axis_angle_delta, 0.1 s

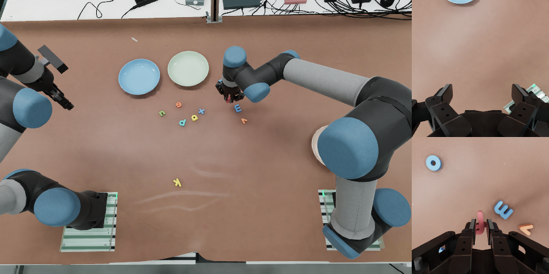R 470 -49 78, 0 -1 -100, -48 -88 1, 16. L 337 522 332, 0 2 -100, -68 -73 -2, 85. Camera -50 36 1046, 33 2 -94, 0 -100 -2

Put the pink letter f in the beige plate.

right position: -4.3 -11.3 0.9; rotation: 0.09 -0.03 -1.00 5.1; gripper: 0.0
left position: 0.0 0.0 0.0
